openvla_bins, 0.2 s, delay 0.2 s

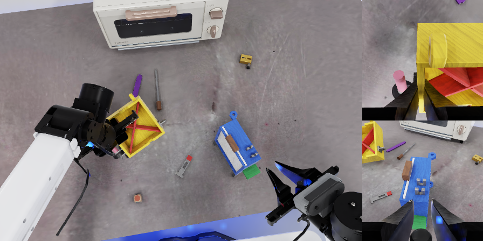R 197 103 572, -48 -52 71, 83 -52 19, 21. L -161 51 688, 12 17 98, 82 -58 1, 6. Camera 764, 0 -34 -94

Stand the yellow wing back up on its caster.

128 128 128 128 128 128 58 116 146 127 100 136 124 0
